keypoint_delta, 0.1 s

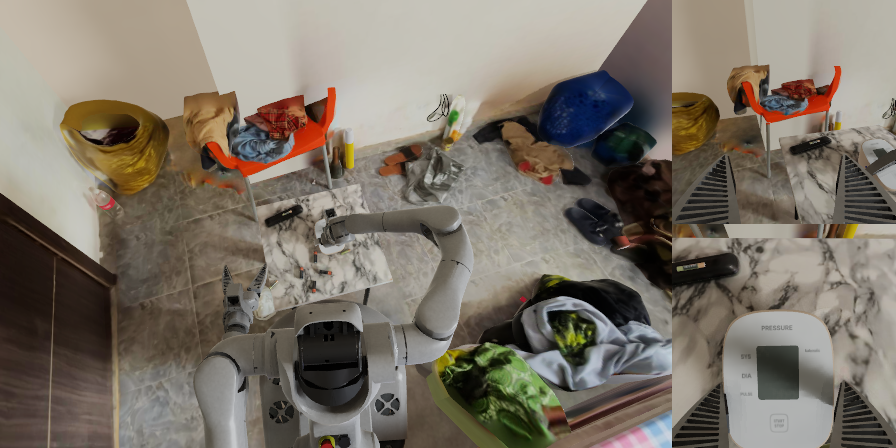R -30 1377 693, -12 93 36, 95 1 30, 119. L -304 1171 486, -7 35 93, 100 1 7, 119. Camera 1408, -1 87 48, 100 1 0

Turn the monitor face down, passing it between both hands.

R497498506499499502499499502
